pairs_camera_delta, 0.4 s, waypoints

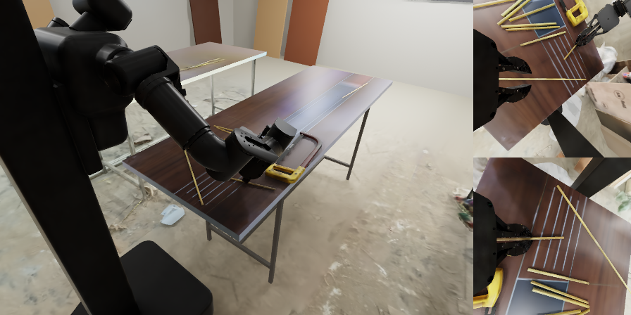R 38 88 1111, -41 66 63, 37 -52 77, 6. L -230 -94 1212, 14 98 16, -95 18 -26, 30. Camera 714, 0 -83 -56

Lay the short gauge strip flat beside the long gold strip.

R: position x=-36 y=-26 z=-19 rotation rx=+0.3 ry=+7.9 rz=+5.2 grip=-6 | L: position x=+0 y=+0 z=+0 rotation rx=-0.1 ry=-0.4 rz=-0.4 grip=+1
